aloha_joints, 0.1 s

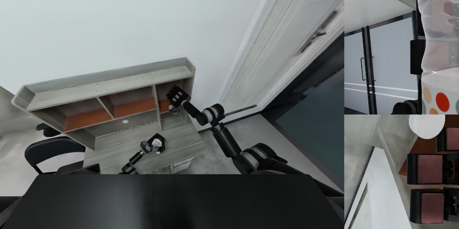R joints 138 -101 -117 -65 10 31 -31, 669 -42 652, 18 57 -80, 95 -30 0, 11, tips -23 93 157, -24 130 158, -39 117 105, -36 136 80. L joints 59 100 166 5 148 -62 -101, 404 59 487, 3 -58 81, -33 76 56, 0, tips -19 -101 153, -24 -94 117, -32 -109 91, -30 -130 68. Torso joints 21. Base. Camera 113 0 1265, 61 1 -79, 0 -100 -1
[1.031, 1.747, 2.889, 0.088, 2.583, -1.077, -1.755, 0.00, -0.019, -0.101, 0.153, -0.024, -0.094, 0.117, -0.032, -0.109, 0.091, -0.030, -0.130, 0.068, 2.411, -1.758, -2.040, -1.134, 0.167, 0.547, -0.533, 0.10, -0.023, 0.093, 0.157, -0.024, 0.130, 0.158, -0.039, 0.117, 0.105, -0.036, 0.136, 0.080, 0.021, 0.000, 0.000, 0.000]

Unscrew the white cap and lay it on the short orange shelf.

[1.031, 1.748, 2.889, 0.086, 2.583, -1.078, -1.755, 0.00, -0.019, -0.100, 0.153, -0.025, -0.094, 0.117, -0.032, -0.110, 0.091, -0.030, -0.130, 0.068, 2.440, -1.767, -2.053, -1.090, 0.149, 0.531, -0.500, 0.09, -0.023, 0.093, 0.157, -0.024, 0.130, 0.158, -0.038, 0.116, 0.104, -0.036, 0.135, 0.080, 0.021, 0.000, 0.000, 0.000]
